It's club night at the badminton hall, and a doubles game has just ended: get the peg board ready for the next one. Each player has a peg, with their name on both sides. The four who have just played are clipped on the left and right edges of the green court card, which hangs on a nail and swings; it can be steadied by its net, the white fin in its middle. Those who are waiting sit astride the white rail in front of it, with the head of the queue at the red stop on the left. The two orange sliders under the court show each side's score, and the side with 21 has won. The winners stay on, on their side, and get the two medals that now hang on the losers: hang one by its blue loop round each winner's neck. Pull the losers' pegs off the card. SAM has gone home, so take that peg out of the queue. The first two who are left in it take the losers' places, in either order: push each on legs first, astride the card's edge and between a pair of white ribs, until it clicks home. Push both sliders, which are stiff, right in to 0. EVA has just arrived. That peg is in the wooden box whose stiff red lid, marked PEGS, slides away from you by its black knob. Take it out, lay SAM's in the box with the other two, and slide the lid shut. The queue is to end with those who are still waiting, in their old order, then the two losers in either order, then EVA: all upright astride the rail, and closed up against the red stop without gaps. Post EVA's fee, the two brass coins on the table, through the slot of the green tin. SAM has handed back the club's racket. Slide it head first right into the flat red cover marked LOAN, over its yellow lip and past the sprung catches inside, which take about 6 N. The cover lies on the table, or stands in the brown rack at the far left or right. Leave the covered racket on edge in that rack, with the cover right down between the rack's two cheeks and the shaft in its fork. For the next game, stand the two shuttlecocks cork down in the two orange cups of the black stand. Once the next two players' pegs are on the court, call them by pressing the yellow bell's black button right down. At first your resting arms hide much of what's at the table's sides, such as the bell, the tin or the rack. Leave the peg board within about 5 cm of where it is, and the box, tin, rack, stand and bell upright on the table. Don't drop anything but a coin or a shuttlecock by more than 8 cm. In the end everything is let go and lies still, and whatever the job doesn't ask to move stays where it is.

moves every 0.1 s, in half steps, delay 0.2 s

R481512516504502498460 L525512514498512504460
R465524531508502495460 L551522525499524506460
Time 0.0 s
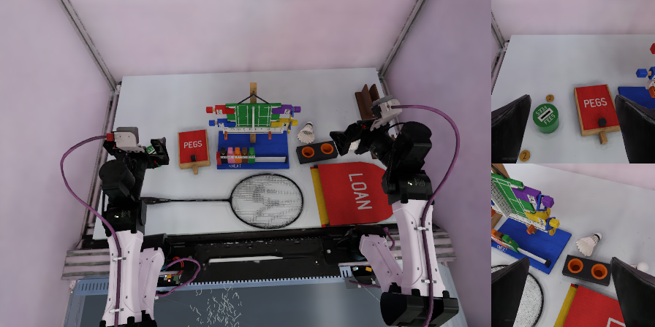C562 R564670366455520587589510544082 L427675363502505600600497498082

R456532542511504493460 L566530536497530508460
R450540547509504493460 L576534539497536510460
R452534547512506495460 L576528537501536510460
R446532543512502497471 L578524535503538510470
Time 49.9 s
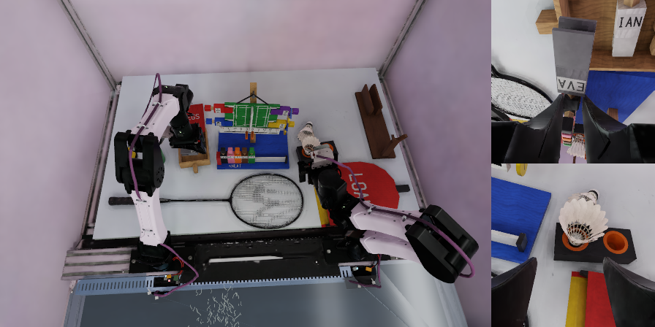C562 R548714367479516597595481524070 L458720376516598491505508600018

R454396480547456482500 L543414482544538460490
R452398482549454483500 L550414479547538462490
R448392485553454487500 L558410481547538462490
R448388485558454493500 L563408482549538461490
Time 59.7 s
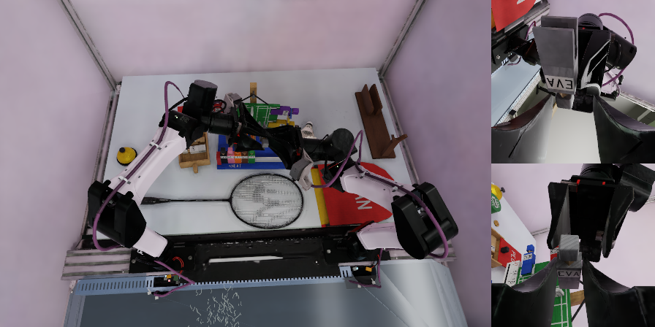C562 R506670358401485501514405526024 L510669354593536503534409524040

L442500481493506507500
L444500479493506507500
L435484490500504504500
L438466500510502499500
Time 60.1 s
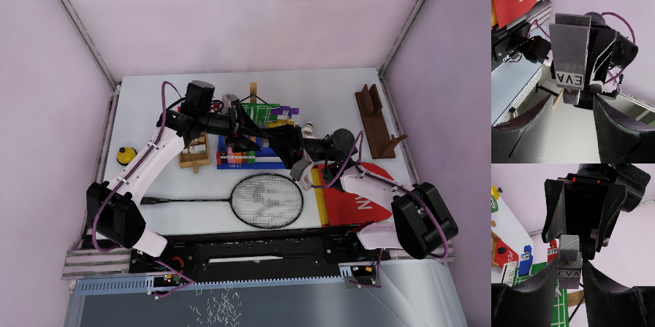C562 R506669358401484500515404525024 L504670354592538503536411528040

L443478513521494508500
R500504502 L448498523528486520500
R507502513491512509490 L464518521537482527500
R514498525484524518490 L474530526541478532500
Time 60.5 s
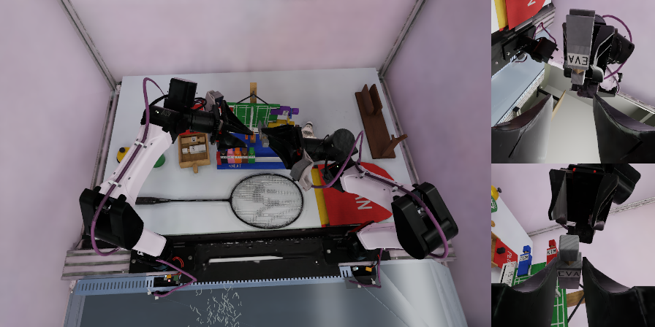C562 R506669358401484501515404525024 L496667356591540511537410522040

R519508530474534524490 L475540532545476534500
R521514534468538527490 L475550536548474536500
R523520534465542529490 L476556542548472538500
R526522538463542530490 L474554549548470538500
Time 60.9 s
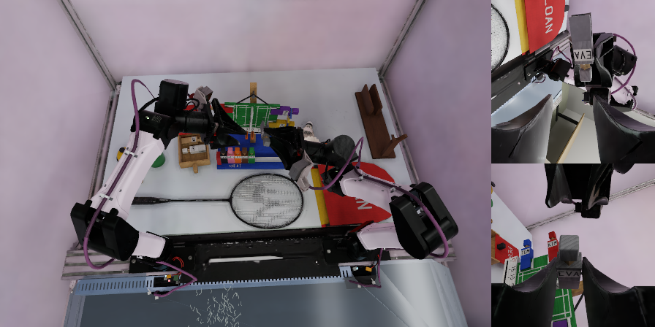C562 R508673360404477516527409533024 L492671358583548528547412510040

R526526538463544530490 L473548551550470538500
R528528540461544530490 L471544553552468537500
R528534540461546530490 L469542553554468537500
R530534539461546532490 L469538555554468537500
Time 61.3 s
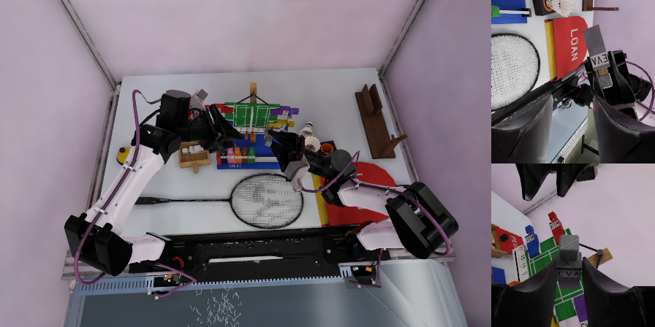C562 R510678363412472538543420542024 L490678361571552547560420499040

R532536539461546532490 L469534555554466537500
R534536537461546532490 L467530557553466535500
R533534535463546532490 L467526555553466535500
R533534531463544532490 L465522555553466533500
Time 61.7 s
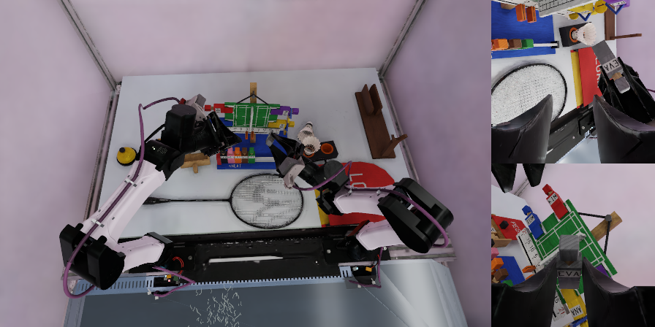C562 R513684366423473557558433546024 L487684364559551563570429491040

R531538529463544532490 L467516553553464533500
R533542529463544532490 L467514551553464533500
R531544527463544534490 L466510549553464531500
R530544525463544534490 L464506549555464531500
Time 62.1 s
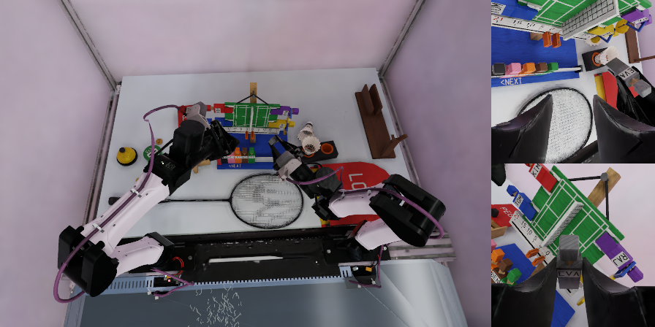C562 R516692370441478577575451544024 L484690368542542580582445486040

R528544525465546535490 L462502548555462529500
R524542526465544535490 L464498546557462527500
R519548526465544535490 L466496543557462525500
R517550527465544535490 L466500541555462525500
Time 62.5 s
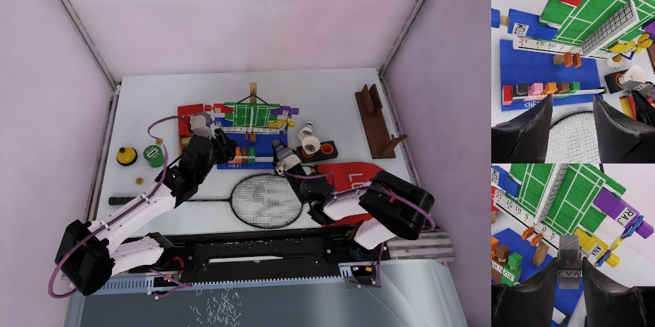C562 R520700371458486590587466535024 L482693371530529591589457484040

R514558523465544531490 L467516533547464528500
R514568523463544530490 L468528527541466528500
R508560523467540529490 L470522521534468525500
R502554524471536529490 L472510519534472521500
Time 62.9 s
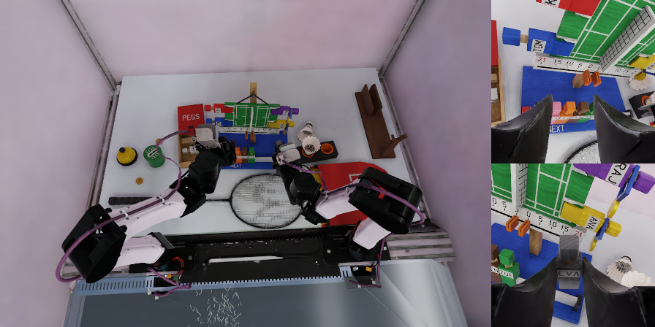C562 R522707374479496598597485520024 L480699375517513598595472487040

R500562526478528520490 L473504517528476518500
R503568528483520512490 L477504512523480514500
R505572528486514503490 L481514508515484513500
R504548522492510503490 L483524510507486513500
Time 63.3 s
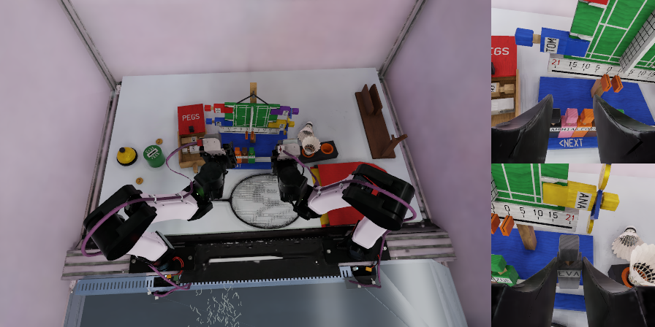C562 R523715377494506600600498506024 L478703377508502600598483492040

R502518520496508504490 L483528512501488514500
R497498516501506506490 L485532513499488514500
R497496514 L485532513497490514500
R497496514 L487530513497490512500
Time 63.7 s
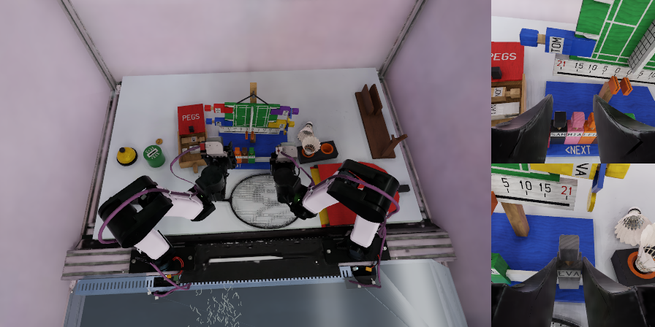C562 R524721378496510599600499504024 L477706378506499600599488494040

R497498514 L487528511495490511500
R499500512 L487526509495490511500
R501506508 L487528509495492511500
R502506502 L487530509495492511500
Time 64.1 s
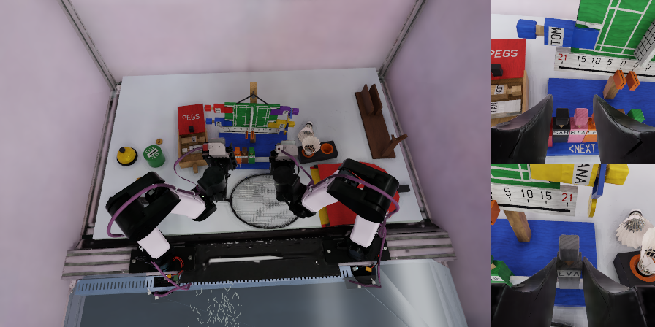C562 R523720380497509600600501503024 L477709379505501600599490495040

L487524509495492511500
L489520507497492508500
L488514505497492508500
L488514505499492508500
